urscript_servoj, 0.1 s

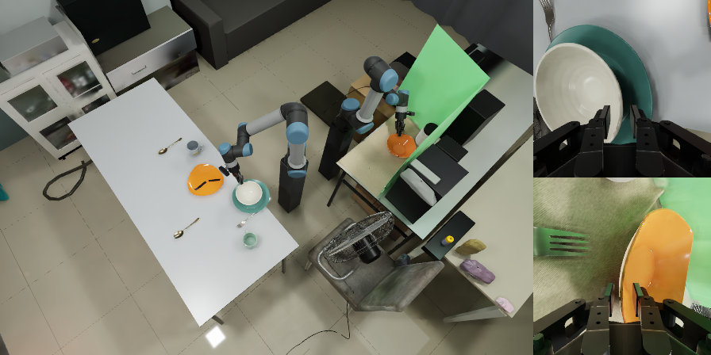R joints -101 -95 -142 -59 -308 38, -330 -447 55, -54 45 -71, -54 45 71, 22. L joints -131 -86 125 -112 -72 -43, 82 663 104, -41 0 -91, 91 0 -41, 24. Camera -797 1162 2086, 35 -29 -89, -64 -77 -1
servoj([-1.7600, -1.6562, -2.4756, -1.0338, -5.3774, 0.6626]) # right
rq_move(189) # right
servoj([-2.2866, -1.5032, 2.1777, -1.9634, -1.2590, -0.7586]) # left
rq_move(183) # left

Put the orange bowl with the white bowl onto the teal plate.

servoj([-1.7633, -1.6594, -2.4785, -1.0233, -5.3778, 0.6614]) # right
servoj([-2.2799, -1.4937, 2.1905, -1.9868, -1.2572, -0.7511]) # left
